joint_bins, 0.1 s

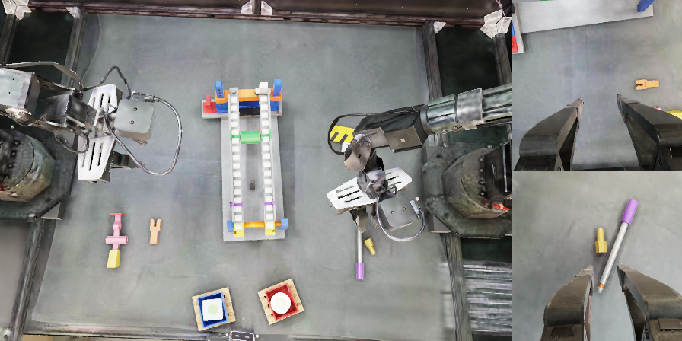R joints -6 3 44 35 67 -141, -88 -238 52, -56 -23 -80, -39 92 1, 23. L joints 0 -29 44 2 52 -3, 2 188 173, 0 -40 -91, -100 -1 1, 35. Camera -209 -11 784, 29 0 -96, 3 -100 1

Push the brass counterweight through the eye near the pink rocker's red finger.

130 129 130 129 124 128 75 128 128 128 128 128 128 122
